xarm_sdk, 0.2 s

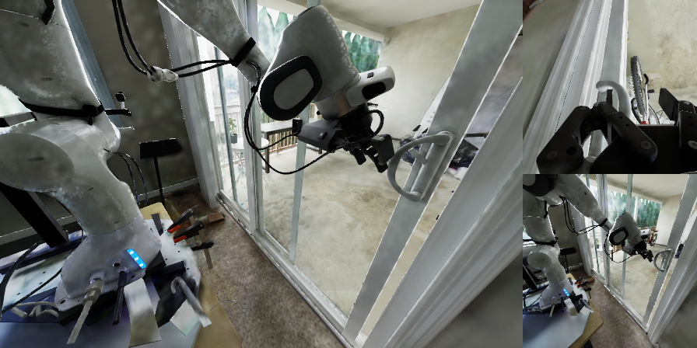R 522 -398 266, 47 -36 -81, 50 86 -9, 61. Camera 70 -498 437, 59 67 -45, 74 -67 -3
arm.set_servo_cartesian([521.5, -397.8, 265.6, -173.5, 35.4, 153.8])
arm.set_gripper_position(593)

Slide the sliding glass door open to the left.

arm.set_servo_cartesian([556.1, -429.9, 252.6, -173.0, 36.8, 154.2])
arm.set_gripper_position(591)
